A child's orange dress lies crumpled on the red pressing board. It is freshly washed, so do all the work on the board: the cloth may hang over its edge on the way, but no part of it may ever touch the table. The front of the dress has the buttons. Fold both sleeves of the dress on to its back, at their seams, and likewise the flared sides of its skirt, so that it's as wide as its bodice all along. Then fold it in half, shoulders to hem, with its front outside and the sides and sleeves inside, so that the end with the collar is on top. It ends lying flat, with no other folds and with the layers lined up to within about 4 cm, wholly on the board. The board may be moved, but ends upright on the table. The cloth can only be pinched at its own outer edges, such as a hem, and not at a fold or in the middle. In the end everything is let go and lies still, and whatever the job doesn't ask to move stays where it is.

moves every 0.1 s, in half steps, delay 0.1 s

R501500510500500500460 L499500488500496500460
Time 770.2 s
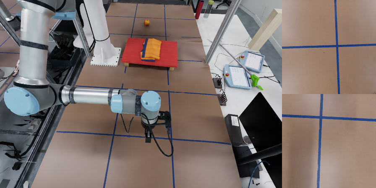C556 R508697317499600496497496400087 L554682733503600498491498400087

R502498520500500500460 L495502476500490500460
R504496546500500500460 L489504441500476500460
R505492570 L483506411500466502490
R507490604502502500460 L475508366500448502460
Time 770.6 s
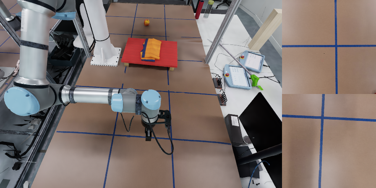C556 R508696320499600496497496400065 L553682729503600498497498400062

R510486632502502500468 L469512331500434502471
R511484654502504500482 L463512301500422502486
R513482670502504500485 L459514281500414502486
R512482678502504500489 L455514270498410502491
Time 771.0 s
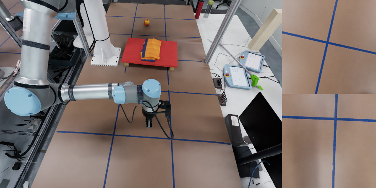C556 R510695336500600497496497400036 L549684708503600499526498403035

R513482684 L455514264498408502500
R513482686504504500500 L452516262498406502500
R513480688 L454514260498406502500
R513480688 L454514258500406502500
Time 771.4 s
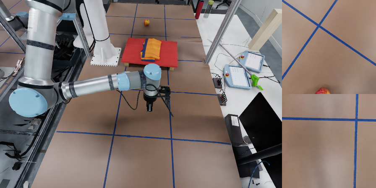C556 R511693356500600498494498400032 L545686684502600500556498417033

R513480688504504500500 L454514258500404504500
R513482688 L454514258500404504500
R513484688 L454516258499404504500
R513490688506504499500 L452516258499406504500
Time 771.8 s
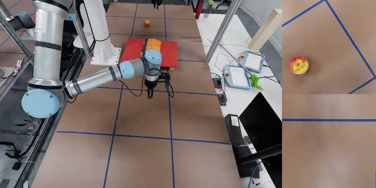C556 R513691381500600499493499400032 L539688651500600500587500451033

R513494688506504499500 L452518258497406506500
R513502688510504499500 L452518258497406508500
R513508688510504499500 L452520258495406511500
R513514688512504499500 L452520256496406513500
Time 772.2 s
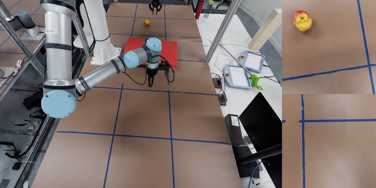C556 R515690403500600502491502400032 L534690622498600499599502488033

R513518690514502498500 L452522258494406513500
R513520690514502498500 L452522258494406513500
R513522690514502498500 L452522258494406513500
R513524688514504498500 L454522258494406513500
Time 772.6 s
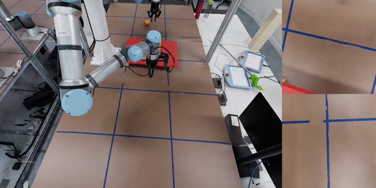C556 R517692423501600507490507401032 L529692597494600495597507522033

R515524688514504498500 L454522256494406513500
R515522688514504498500 L454522256494406515500
R515522688514504498500 L454522256492406515500
R513526686514504498500 L454524260492410513500
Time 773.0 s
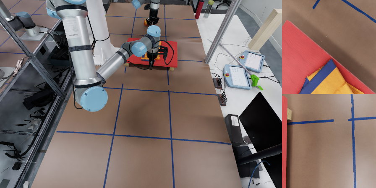C556 R519695448502599513489513402032 L523696564492599489577513562033

R513528684514502498500 L455526266494412513500
R512540676512502499500 L457532280493424511500
R511550670510502499500 L460538293495436511500
R511564656508502499500 L463546317497452506500
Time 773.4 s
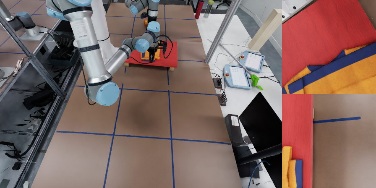C556 R520699470503598519488519403032 L518699536492598483551519584033

R510574644 L468552337497468504500
R509576624 L473552366498480502500
R507574606 L478550388498490502500
R506560582 L484540417
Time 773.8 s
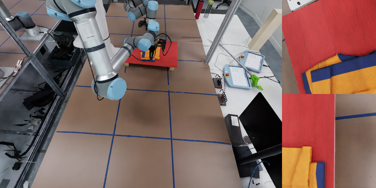C556 R522708486503598521487521403032 L515705518492598481539520590033

R503546560 L486532439
R503530540 L491520461
R501518524 L495512476
R500510514 L496506486
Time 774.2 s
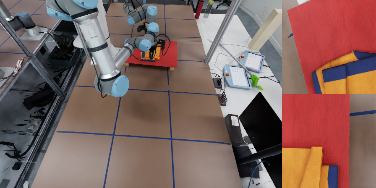C556 R522713493503598521487521403032 L513709511492598481538521590033

R499504508 L497502492
R500502504 L497500494
hold
hold
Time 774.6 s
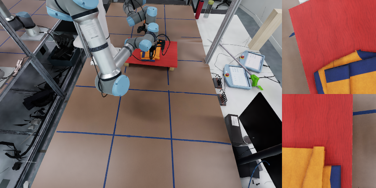C556 R522714494503598521487521403032 L513709510492598481538521590033

hold
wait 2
R500506500500500500493 L501508506500500500493
R498514502500498500493 L501516510500500500493
R499532504500498500493 L500536518500500500493
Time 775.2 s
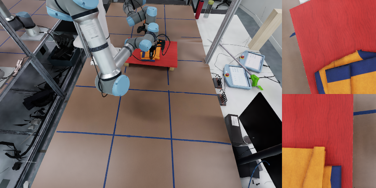C556 R522714494503598521487521403032 L513709510492598481538521590033

R499548506 L501554524
R499554506 L499564526
R499556506500498500500 L499566526
R499550504 L500558520
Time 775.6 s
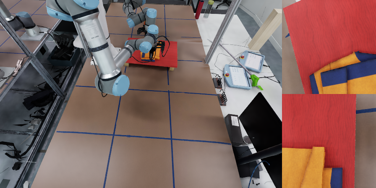C556 R522718495503598521488521403026 L513714512492598480538521590026

R498544502 L500550514
R498534500 L501538508
R498528500 L501530506
R500518498 L500522504
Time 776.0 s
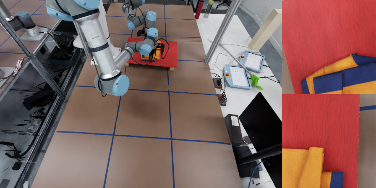C556 R522724496503598521488521403026 L513720514492598480538521590026

R500512498 L500514504
R500508498 L500510504
R500504498 L500508502
R500504498 L500506502
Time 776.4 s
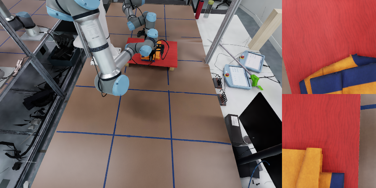C556 R522725496503598521489521403026 L513722514492598480538521590026

L500506502
L500504502
hold
hold
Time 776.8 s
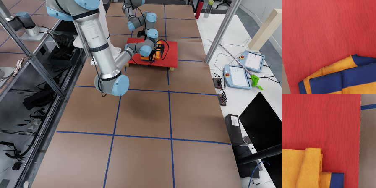C556 R522725496503598521489522403026 L513722514492598481538521590026

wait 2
L500502500
L500504500
L500506500
L500506500
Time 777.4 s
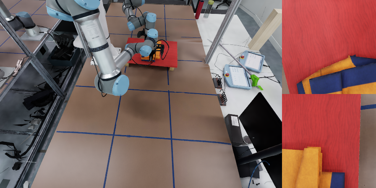C556 R522725496503598521489522403026 L513723514492598481538521590026

L500504500
hold
hold
hold
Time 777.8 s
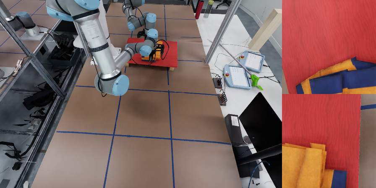C556 R522725496503598521489522403026 L513723514492598481538521590026

hold
hold
hold
hold
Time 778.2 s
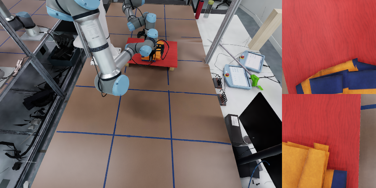C556 R522725496503598521489522403026 L513723514492598481538521590026

hold
hold
hold
hold
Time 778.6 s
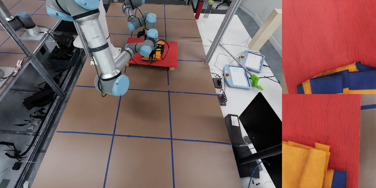C556 R522725496503598521489522403026 L513723514492598481538521590026

L500502500
hold
L500504500
L500504500
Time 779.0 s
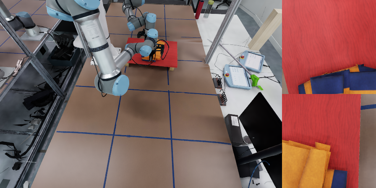C556 R522725496503598521489522403026 L513723514492598481538521590026

hold
hold
hold
hold
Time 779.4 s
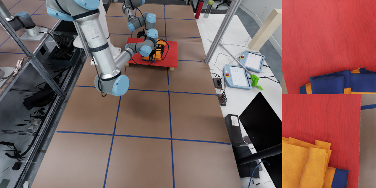C556 R522725496503598521489522403026 L513724514492598481538521590026

hold
hold
hold
hold
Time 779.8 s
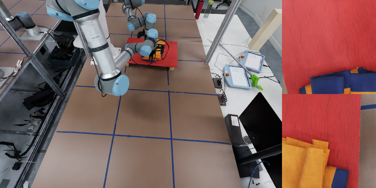C556 R522725496503598521489522403026 L513724514492598481538521590026

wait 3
L500502500
hold
L500504500
hold
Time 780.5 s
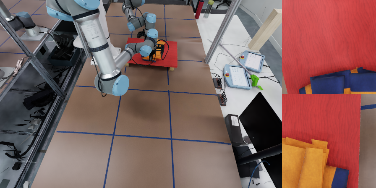C556 R522725496503598521489522403026 L513724514492598481538521590026

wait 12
R500500496 L500496500
R500498496 L500492500
R500498496498500500474 L500492500500500500474
R500498496498500500474 L500492500500500500474
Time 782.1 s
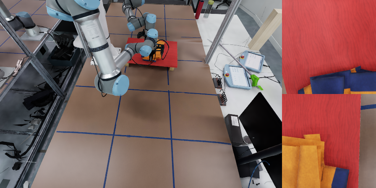C556 R522725496503598521489522403026 L513724514492598481538521590026

R500498498498500500474 L500494498500500500474
L500494498
R500498500500500500476 L502494498500500500483
R500498500500500500476 L502494498500500500487
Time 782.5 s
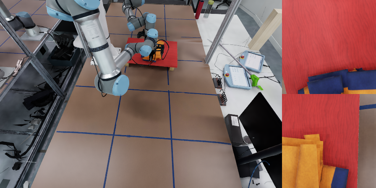C556 R522725495503598521488521403023 L513724514492598481538520590013

R500498500500500500477 L502494498500500500487
L501494496498500498487
R500498500500500500479 L502496498
R500498500500500500484
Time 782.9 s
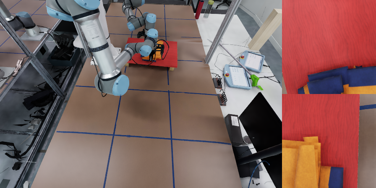C556 R522725495503598521488521403014 L512723514492598481538521590013

R500498500500500500485
R500498500500500500485
R500498500500500500485 L500504504
L500504502
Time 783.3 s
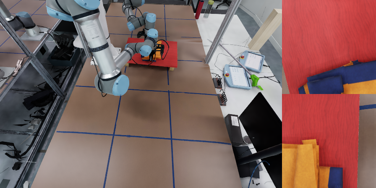C556 R522725495503598521488521403014 L513723514492598480538521590013

hold
hold
hold
hold
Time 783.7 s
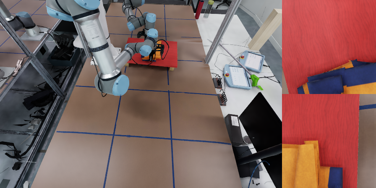C556 R522725495503598521488521403014 L513723514492598480538521590013

hold
hold
hold
hold
